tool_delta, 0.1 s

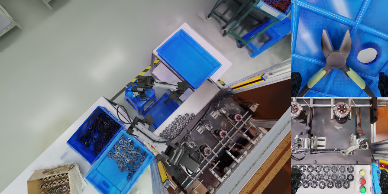R 209 763 -228, 33 87 -36, -74 0 -68, 94. L -44 1410 291, 4 100 0, -33 1 95, 94. Camera 1075, 0 98 17, 100 0 0

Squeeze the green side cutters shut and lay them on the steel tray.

R500500500 L506497504499503500501
